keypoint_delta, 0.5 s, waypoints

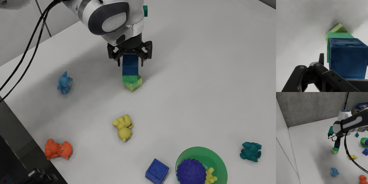R -26 688 555, 0 100 0, 100 0 -1, 76. Camera 831, 0 84 54, 100 0 0

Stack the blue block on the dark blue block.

R501456494505499499496499502
